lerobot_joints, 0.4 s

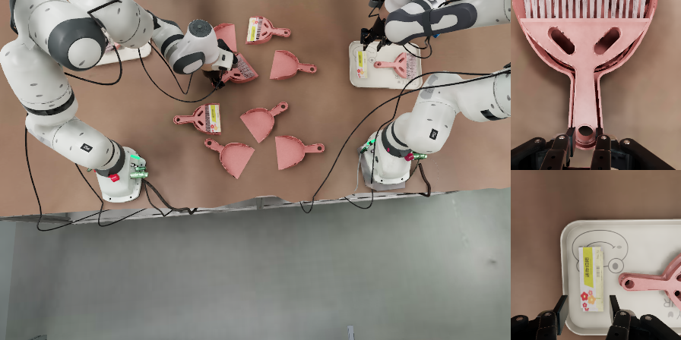R joints -119 22 118 -158 -33 143 36, 378 -491 119, 1 0 -100, -12 -99 0, 50. L joints -35 22 -14 -136 13 157 -2, 320 142 16, 0 0 -100, -85 -53 0, 24. Camera -315 8 1161, 22 -1 -98, -7 -100 -1
{"right_j1.pos": -118.7, "right_j2.pos": 22.0, "right_j3.pos": 118.3, "right_j4.pos": -157.8, "right_j5.pos": -33.0, "right_j6.pos": 143.0, "right_j7.pos": 35.8, "right_grip.pos": 56, "left_j1.pos": -34.9, "left_j2.pos": 21.9, "left_j3.pos": -14.2, "left_j4.pos": -136.1, "left_j5.pos": 13.5, "left_j6.pos": 156.9, "left_j7.pos": -2.3, "left_grip.pos": 27}

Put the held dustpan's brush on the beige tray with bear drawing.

{"right_j1.pos": -115.2, "right_j2.pos": 21.7, "right_j3.pos": 116.8, "right_j4.pos": -156.2, "right_j5.pos": -29.7, "right_j6.pos": 143.4, "right_j7.pos": 36.4, "right_grip.pos": 56, "left_j1.pos": -34.9, "left_j2.pos": 21.9, "left_j3.pos": -14.2, "left_j4.pos": -136.1, "left_j5.pos": 13.5, "left_j6.pos": 156.9, "left_j7.pos": -2.3, "left_grip.pos": 0}
